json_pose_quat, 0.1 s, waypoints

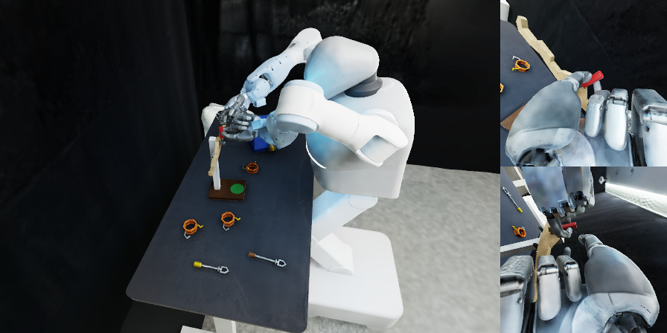R 491 -49 332, 3 100 1, -55 0 84, 32, tips -54 -73 198, -50 -110 198, -27 -76 98, -7 -80 92, 11 -87 83. L 502 39 324, 93 36 9, 36 -93 4, 12, tips -43 86 193, -44 107 193, -22 76 100, -3 78 94, 16 85 83. Camera 309 932 973, 7 -74 -67, -100 -10 0
{"right": {"position": [0.491, -0.049, 0.332], "rotation": [0.213, -0.190, 0.676, 0.680], "gripper": 0.032, "thumb": [-0.054, -0.073, 0.198], "index": [-0.050, -0.110, 0.198], "middle": [-0.027, -0.076, 0.098], "ring": [-0.007, -0.080, 0.092], "little": [0.011, -0.087, 0.083]}, "left": {"position": [0.502, 0.039, 0.324], "rotation": [0.122, -0.661, -0.137, -0.728], "gripper": 0.012, "thumb": [-0.043, 0.086, 0.193], "index": [-0.044, 0.107, 0.193], "middle": [-0.022, 0.076, 0.100], "ring": [-0.003, 0.078, 0.094], "little": [0.016, 0.085, 0.083]}}

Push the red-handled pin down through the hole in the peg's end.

{"right": {"position": [0.491, -0.049, 0.333], "rotation": [0.214, -0.190, 0.675, 0.680], "gripper": 0.034, "thumb": [-0.054, -0.074, 0.198], "index": [-0.050, -0.109, 0.198]}, "left": {"position": [0.502, 0.040, 0.319], "rotation": [0.119, -0.661, -0.139, -0.728], "gripper": 0.000}}
